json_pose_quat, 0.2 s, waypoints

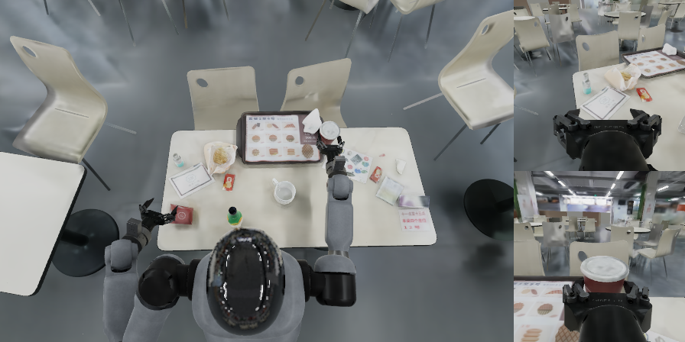R 638 -336 137, 96 1 -29, 1 -100 0, 77. L 300 347 174, 78 -22 -59, -28 -96 -1, 102. Camera -18 -14 1363, 36 0 -93, 1 -100 1
{"right": {"position": [0.638, -0.336, 0.137], "rotation": [0.001, -0.803, -0.003, -0.596], "gripper": 0.077}, "left": {"position": [0.300, 0.347, 0.174], "rotation": [0.058, 0.883, -0.126, 0.448], "gripper": 0.102}}

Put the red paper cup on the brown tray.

{"right": {"position": [0.637, -0.303, 0.133], "rotation": [0.003, -0.804, -0.002, -0.594], "gripper": 0.074}}
